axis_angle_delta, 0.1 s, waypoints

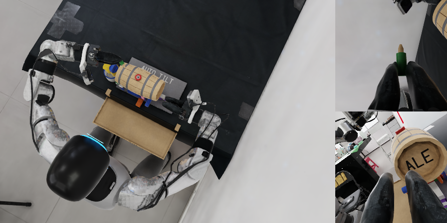R 307 -60 148, -6 100 -6, 83 2 -56, 15. L 321 125 271, 35 -93 -12, 2 13 -99, 11. Camera 101 -177 1220, 16 9 -98, 49 -87 0

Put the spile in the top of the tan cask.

right position: 0.0 0.0 0.0; rotation: 0.41 0.24 0.88 0.6; gripper: 1.5
left position: -0.7 -2.0 -0.9; rotation: 0.85 -0.47 -0.26 15.9; gripper: 0.0
